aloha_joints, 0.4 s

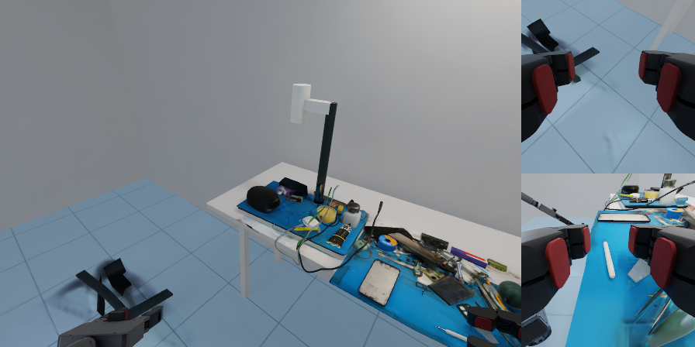R joints 120 -5 13 53 -165 -85 50, 473 -505 42, 60 76 -26, 79 -62 0, 72. L joints -82 -91 107 -96 22 43 -27, 708 413 -242, 74 0 -67, 0 -100 -1, 106. Torso joints 437. Base. Camera 128 0 614, 90 -1 -44, -1 -100 2
[-1.431, -1.593, 1.859, -1.672, 0.380, 0.752, -0.473, 1.00, 2.089, -0.087, 0.218, 0.920, -2.885, -1.487, 0.876, 0.68, 0.437, 0.000, 0.000, 0.000]

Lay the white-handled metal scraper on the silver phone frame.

[-1.431, -1.593, 1.859, -1.672, 0.380, 0.752, -0.473, 1.00, 2.083, -0.114, 0.209, 0.898, -2.879, -1.489, 0.861, 0.42, 0.437, 0.000, 0.000, 0.000]
